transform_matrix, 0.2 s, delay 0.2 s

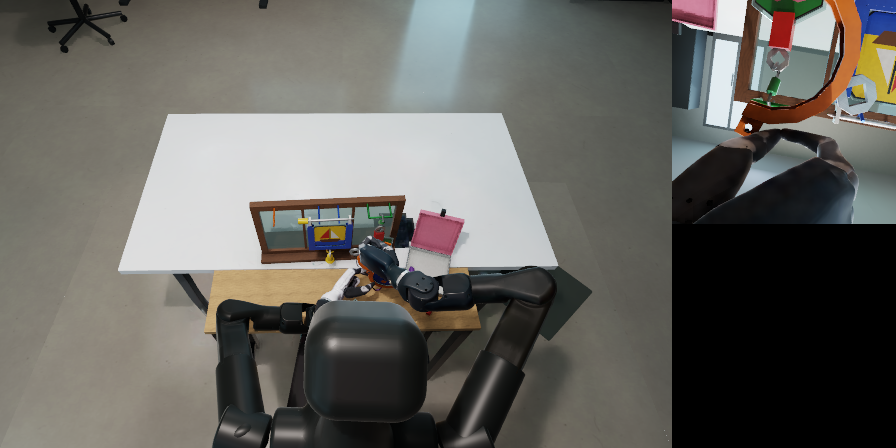R 482 -58 289, 96 -6 -27, 2 98 -17, 0, tips 0 97 165, 2 122 176, -12 97 120, -32 101 120, -51 103 118. L 451 -70 107, 5 -98 -18, 98 8 -17, 12, tips -13 114 154, -13 154 160, 5 116 106, 20 117 104, 41 119 104. Camera -81 41 1200, 56 1 -83, 3 -100 1
right matrix: -0.279 0.017 0.960 0.482 -0.163 0.985 -0.064 -0.058 -0.946 -0.174 -0.272 0.289; gripper: 0.000; thumb: 0.000 0.097 0.165; index: 0.002 0.122 0.176; middle: -0.012 0.097 0.120; ring: -0.032 0.101 0.120; little: -0.051 0.103 0.118
left matrix: -0.180 0.982 0.050 0.451 0.170 0.081 -0.982 -0.070 -0.969 -0.168 -0.182 0.107; gripper: 0.012; thumb: -0.013 0.114 0.154; index: -0.013 0.154 0.160; middle: 0.005 0.116 0.106; ring: 0.020 0.117 0.104; little: 0.041 0.119 0.104

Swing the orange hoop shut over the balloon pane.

right matrix: -0.299 0.074 0.951 0.479 0.162 0.986 -0.026 -0.109 -0.940 0.147 -0.307 0.261
left matrix: -0.181 0.982 0.051 0.451 0.172 0.082 -0.982 -0.070 -0.968 -0.169 -0.184 0.106; gripper: 0.000; index: -0.013 0.153 0.160
